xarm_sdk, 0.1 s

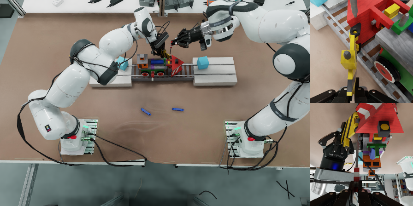R 477 -72 273, -2 87 -49, -100 -2 0, 11. L 525 -8 73, -29 -39 -87, -78 62 -2, 5. Camera -248 14 1157, 36 2 -93, 1 -100 -2
right.set_servo_cartesian([477.3, -71.8, 272.9, -179.8, 61.0, -88.8])
right.set_gripper_position(102)
left.set_servo_cartesian([525.0, -7.6, 72.6, -178.5, -29.1, -129.1])
left.set_gripper_position(53)

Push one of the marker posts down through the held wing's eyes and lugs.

right.set_servo_cartesian([477.2, -71.9, 272.7, -179.8, 61.0, -88.8])
right.set_gripper_position(0)
left.set_servo_cartesian([523.0, -4.7, 72.7, -178.7, -28.9, -128.9])
left.set_gripper_position(0)
